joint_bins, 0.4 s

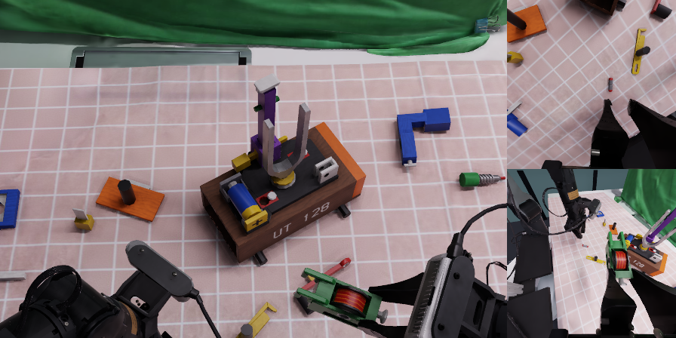R joints 8 60 -38 58 54 -91, 206 -105 213, 30 75 -59, 94 -34 6, 32. L joints -38 77 -42 -2 47 -1, 201 141 85, 16 -15 -98, -61 -79 3, 30. Camera -1 14 861, 49 1 -87, 3 -100 0

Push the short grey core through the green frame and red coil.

128 128 128 128 128 128 0 122 134 132 134 122 114 75
